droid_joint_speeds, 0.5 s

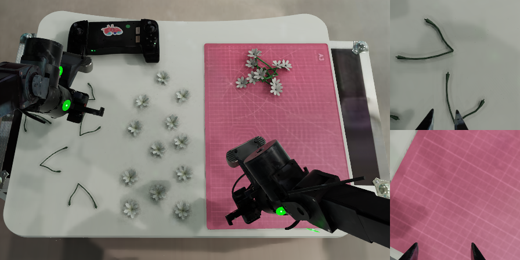R joints 37 84 33 -18 3 10, 226 -132 62, 30 17 -94, 47 -88 -1, 42. L joints -8 113 69 -26 3 10, 416 231 56, 32 -11 -94, -31 -95 0, 17. Camera 0 -4 845, 42 -2 -91, -2 -100 1

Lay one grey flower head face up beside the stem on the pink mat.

[0.41, 0.70, 0.86, -0.22, -0.08, -0.30, 0.54, 0.00, 0.00, 0.00, 0.00, 0.00, 0.00, 0.81]
